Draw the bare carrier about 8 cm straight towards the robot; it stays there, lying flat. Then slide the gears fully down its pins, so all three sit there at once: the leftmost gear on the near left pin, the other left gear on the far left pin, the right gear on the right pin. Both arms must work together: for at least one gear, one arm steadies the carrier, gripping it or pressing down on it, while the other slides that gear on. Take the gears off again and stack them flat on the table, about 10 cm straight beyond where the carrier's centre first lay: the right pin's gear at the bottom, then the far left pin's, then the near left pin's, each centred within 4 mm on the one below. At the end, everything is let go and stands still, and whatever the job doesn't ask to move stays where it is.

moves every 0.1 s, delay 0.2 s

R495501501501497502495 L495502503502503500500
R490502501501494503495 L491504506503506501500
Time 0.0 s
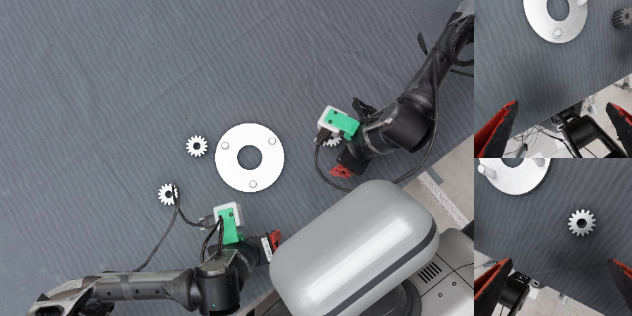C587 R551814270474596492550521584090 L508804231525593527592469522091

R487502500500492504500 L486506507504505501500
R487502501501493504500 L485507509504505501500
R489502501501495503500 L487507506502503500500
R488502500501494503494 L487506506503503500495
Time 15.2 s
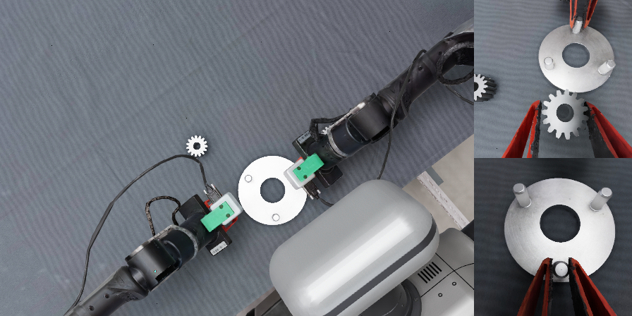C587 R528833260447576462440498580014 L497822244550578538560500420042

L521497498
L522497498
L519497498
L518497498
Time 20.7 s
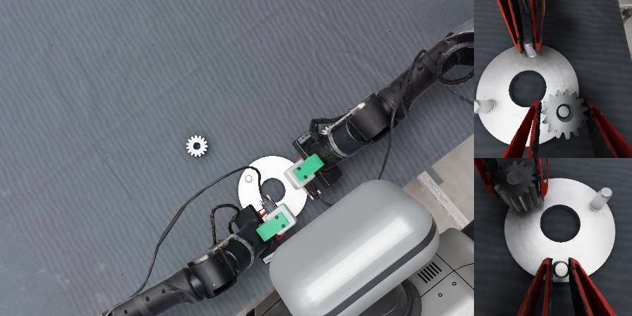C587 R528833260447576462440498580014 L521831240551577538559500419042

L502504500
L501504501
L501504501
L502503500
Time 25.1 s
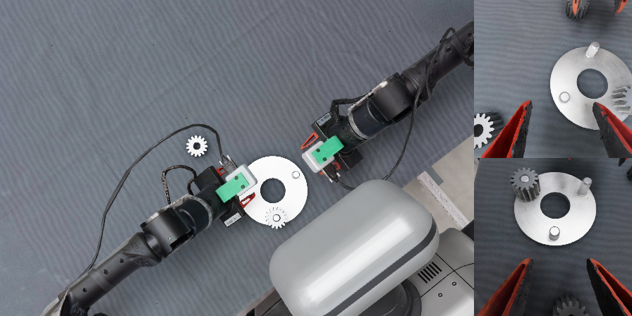C587 R537825268448577462441499580050 L502824258552576538558500419062

R502496507 L487499510
R502496507500499501507 L487499510
R502497508500499502507 L487499510
R502497509 L486499512
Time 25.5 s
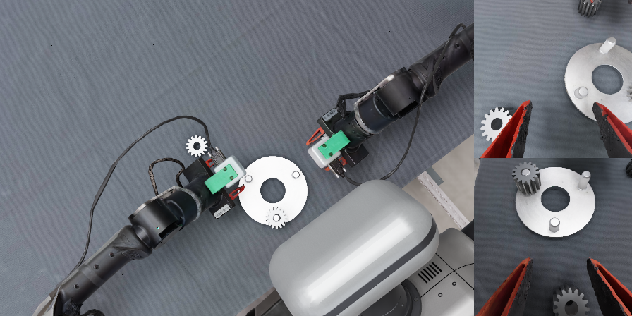C587 R540825270449577461439500580055 L497824262552577538559500419062

R503498509 L487498512
R503498508 L487498512
R502498508 L489498510
R501498508500500501506 L489499510
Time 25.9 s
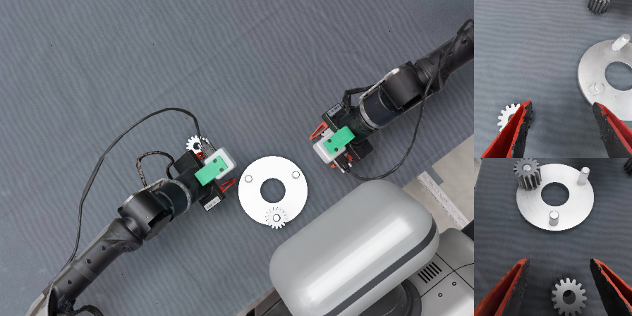C587 R542825272448576461439499580057 L492824266552577538559500419062

R501498507500500501506 L489499510
R500498507 L489499510
R501498507 L490499510
R500498507 L491499509
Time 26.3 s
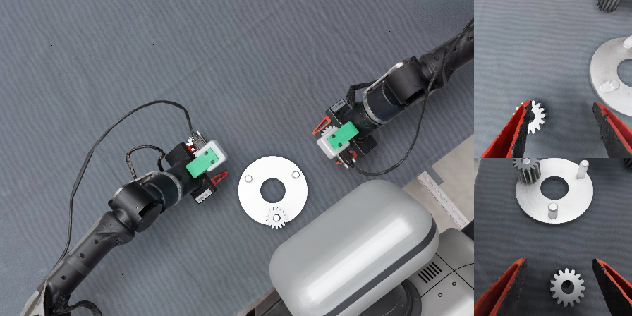C587 R544825274449577461439500580062 L489824269552577538559500419062

R500498506 L492498508
R498498504 L494498505
R498498504 L495499505
R498498503 L495500505
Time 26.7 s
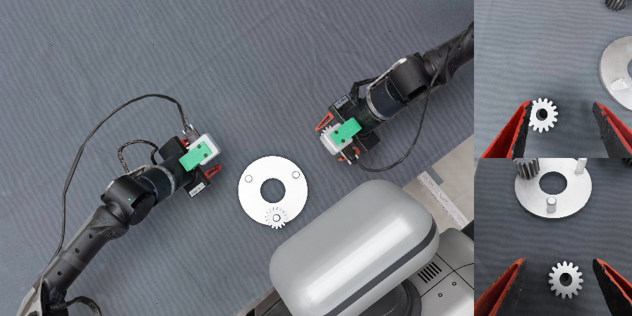C587 R545826275449577461440500580062 L486825272552577538559500419062

R499498504 L494500505
R499499503 L494500505
R499499503 L494500505
R498498503 L495500505
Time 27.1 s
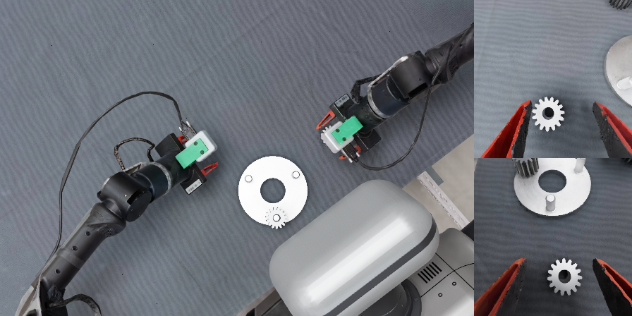C587 R545826276449577462440499580062 L485825273552577538559500419062

R498498503 L496499504
R498498503 L497499504
R498499502 L497500503
R498499503 L496501503
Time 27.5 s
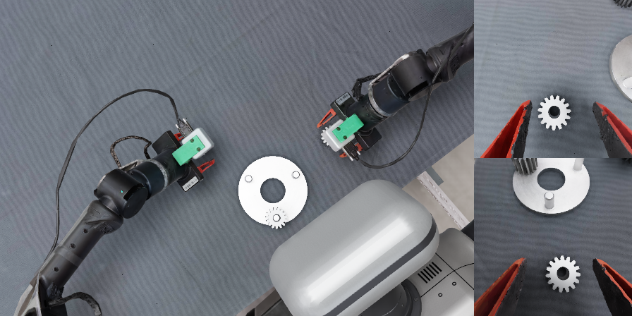C587 R546826277448577462439499580062 L484826274552577538559500419062

R498499503 L496501503
R499500502 L497502503
R498500502 L498502503
R498501501 L499503502
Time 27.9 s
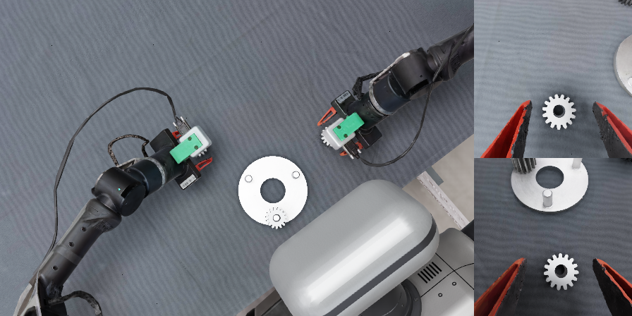C587 R546826278448577462440499580062 L482826275551577538559501419062

R498501501 L499504501
L500504500
R498499500 L500503499
R497499500
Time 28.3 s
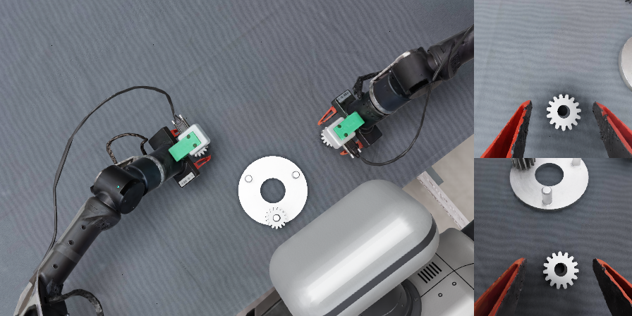C587 R546827278448577462440499580062 L482828276551577538559501419062

R497499500
R497498501
R497498500
R497498500
R497498500
R497498500
R497498500
R497498500
R497498500
R498499500
hold
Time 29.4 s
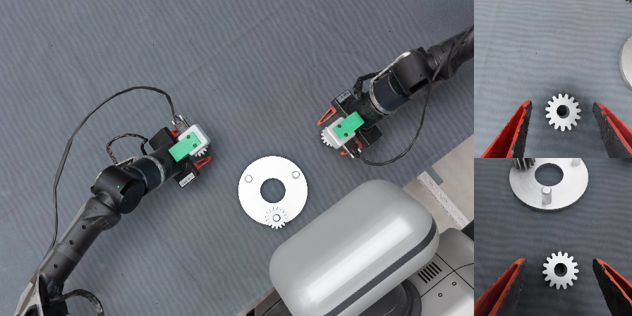C587 R546827278448576462440499580062 L482828276552577538559500419062

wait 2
R499505500 L500506500
R500511501 L500512500
R501513500 L502513500
R500513499 L503514500
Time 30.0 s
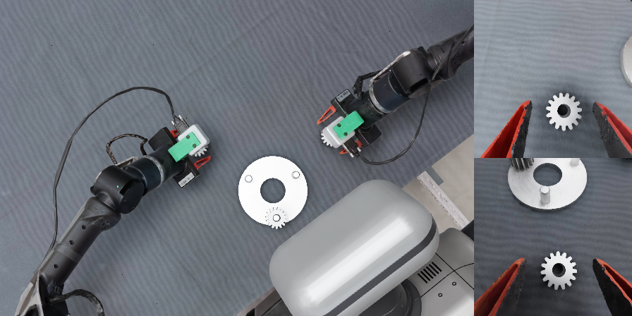C587 R546829279448576462440499580062 L482830276551577538559500419062

R499514499 L502514501
R499513500 L502514500
R499508499500500500466 L502508500500500500466
R499502499500500500466 L502503500500500500466
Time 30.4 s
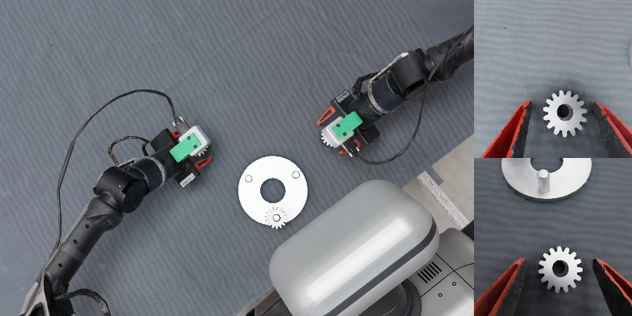C587 R546834279448576462440499580062 L482835275552577538559500420062

R499500499500500500478 L501500501501500500479
R499500499500500500487 L500500501501500500487
R499500499500500500487 L500500501501500500487
R499500499500500500487 L500500501501500500487
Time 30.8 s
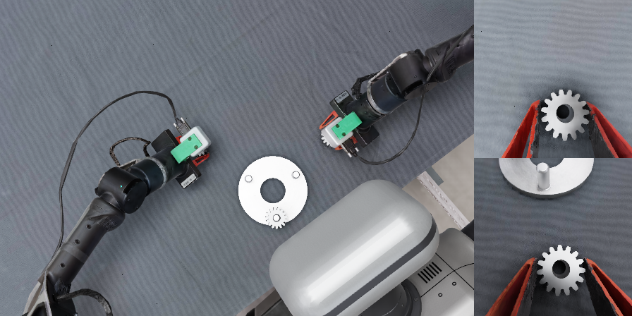C587 R546835279448576462440499580042 L482836275552576538560500420043

R499494499 L500494501
R499488499 L500488501
R499485501 L500484501
R497481501 L499479502
R498482502 L498480502
R498483500 L499480501
R497482500 L501480500
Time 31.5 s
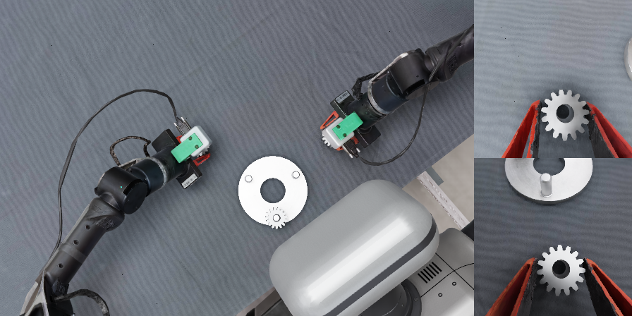C587 R546830278449577462439499579042 L483831275552577538560499420043

R497487500 L501484501
R496488498 L502486500
R496488496 L504487498
R492487494 L508486496
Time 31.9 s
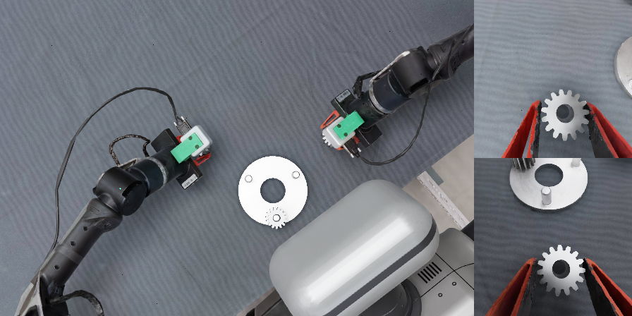C587 R546826278449577462440499580042 L484827275552577538560499420043

R490488493 L509487495
R492491494 L506490497
R491493493 L507493497
R491494493 L509493495
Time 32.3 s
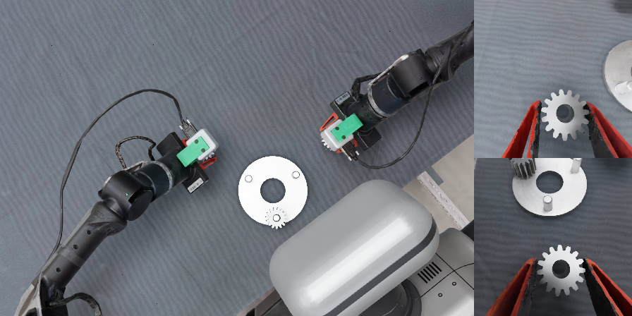C587 R544823276449577462440500580042 L487824272552577538560499420043

R489493490 L513493492
R488493489 L513495491
R488495489 L513497491
R488495489 L514498491
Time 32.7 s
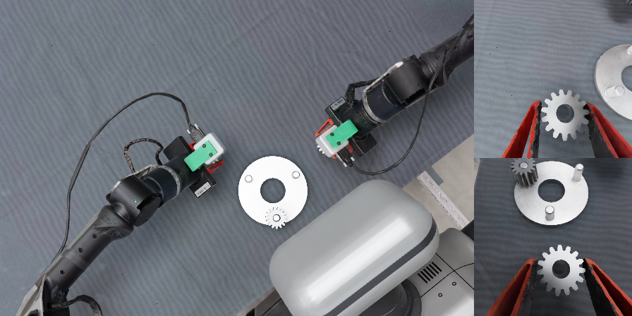C587 R542823273449577462440500580042 L491822270552577538560500420043

R488495488 L514497491
R489496488 L514497491
R489496488 L514497491
R490497488 L513498491
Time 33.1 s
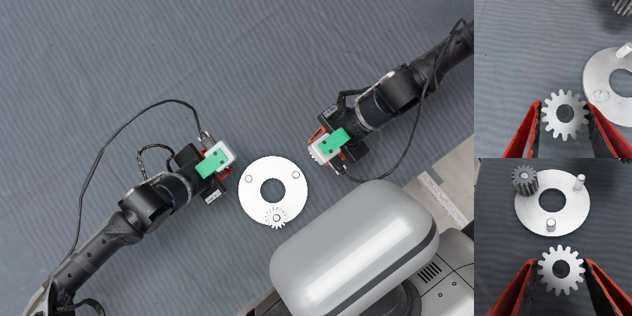C587 R538822269449577463440499580042 L496822267551577538560500420043

R490497488 L512498492
R491498488 L511498493
R492498489 L511498494
R493497490 L510498494
